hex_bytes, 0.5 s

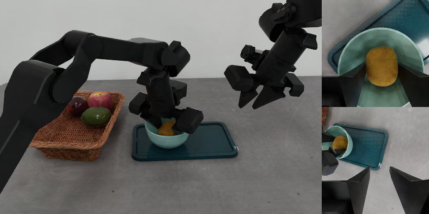R 211 326 622, -31 92 23, 93 23 30, 37. L 20 417 646, 17 95 26, 82 1 -57, 50. Camera 458, 0 47 88, 100 0 0

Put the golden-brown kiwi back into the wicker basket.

81E7CC81E7F37F97F892286475739C8098CD7E5949
